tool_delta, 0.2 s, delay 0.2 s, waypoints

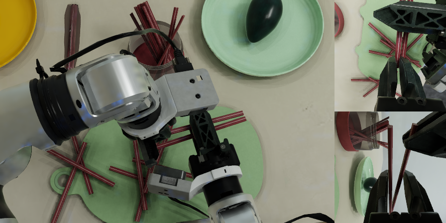R 27 727 278, -29 0 96, -1 -100 0, 18. L -20 713 243, 21 98 5, 31 -2 -95, 5. Camera 833, -2 93 36, 100 2 0

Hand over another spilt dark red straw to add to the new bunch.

R500500500501500501492 L499502501500500500495
